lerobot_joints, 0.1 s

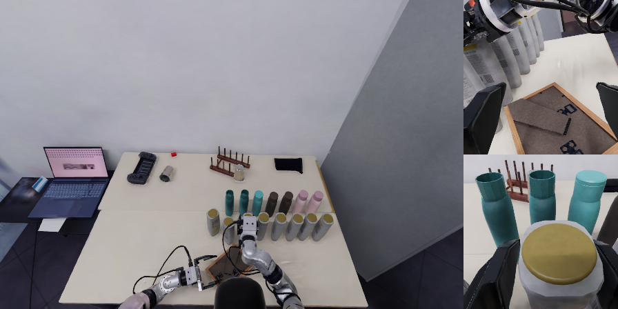R joints -49 -11 26 -14 52 44 -64, 401 -53 162, 97 -4 -26, -4 -100 -1, 51. L joints -44 81 -86 -4 -49 -59 -22, 217 74 124, 25 -97 -2, -94 -24 -25, 75. Camera -43 44 1009, 69 -4 -72, -4 -100 2
{"right_j1.pos": -48.6, "right_j2.pos": -11.0, "right_j3.pos": 25.6, "right_j4.pos": -14.3, "right_j5.pos": 51.8, "right_j6.pos": 43.6, "right_j7.pos": -64.1, "right_grip.pos": 62, "left_j1.pos": -43.6, "left_j2.pos": 81.2, "left_j3.pos": -86.3, "left_j4.pos": -4.3, "left_j5.pos": -49.0, "left_j6.pos": -59.0, "left_j7.pos": -22.2, "left_grip.pos": 91}

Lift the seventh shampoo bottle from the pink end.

{"right_j1.pos": -48.0, "right_j2.pos": -10.8, "right_j3.pos": 25.8, "right_j4.pos": -14.8, "right_j5.pos": 52.2, "right_j6.pos": 44.2, "right_j7.pos": -64.8, "right_grip.pos": 64, "left_j1.pos": -43.6, "left_j2.pos": 81.2, "left_j3.pos": -86.3, "left_j4.pos": -4.3, "left_j5.pos": -49.0, "left_j6.pos": -59.0, "left_j7.pos": -22.2, "left_grip.pos": 90}
